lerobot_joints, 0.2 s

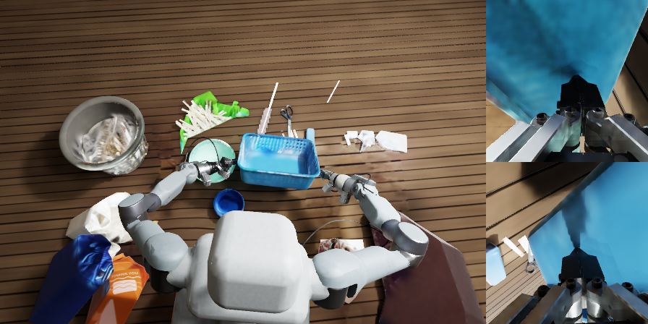R joints -23 31 -52 61 -81 11 39, 522 -311 199, 53 67 -53, -26 72 65, 0. L joints 28 -51 45 -59 37 -34 -19, 537 65 197, 45 -84 -31, -38 13 -91, 0. Camera 16 24 1502, 36 2 -93, 8 -100 1
{"right_j1.pos": -23.2, "right_j2.pos": 30.6, "right_j3.pos": -51.8, "right_j4.pos": 61.0, "right_j5.pos": -81.4, "right_j6.pos": 11.4, "right_j7.pos": 38.9, "right_grip.pos": 0, "left_j1.pos": 27.6, "left_j2.pos": -50.9, "left_j3.pos": 44.6, "left_j4.pos": -58.9, "left_j5.pos": 37.2, "left_j6.pos": -34.1, "left_j7.pos": -18.6, "left_grip.pos": 0}

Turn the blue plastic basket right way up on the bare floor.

{"right_j1.pos": -23.2, "right_j2.pos": 30.7, "right_j3.pos": -51.8, "right_j4.pos": 61.5, "right_j5.pos": -81.6, "right_j6.pos": 11.2, "right_j7.pos": 39.7, "right_grip.pos": 0, "left_j1.pos": 27.7, "left_j2.pos": -51.1, "left_j3.pos": 44.7, "left_j4.pos": -59.5, "left_j5.pos": 37.6, "left_j6.pos": -34.4, "left_j7.pos": -19.1, "left_grip.pos": 0}
